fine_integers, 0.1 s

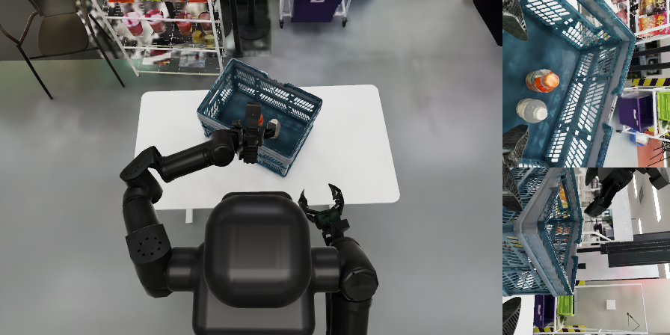R 301 -217 277, 97 25 -7, 25 -97 -6, 95. L 532 0 304, 72 -5 -70, -8 -100 -1, 95. Camera 11 -5 1392, 29 2 -96, 1 -100 -2
30089,-21684,27699,-21397,-2153,-19880,9460,53217,15,30351,28670,-1221,12130,9460

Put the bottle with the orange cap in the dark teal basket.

30089,-21684,27699,-21397,-2153,-19880,9460,53001,89,30453,28658,-1226,12113,9460
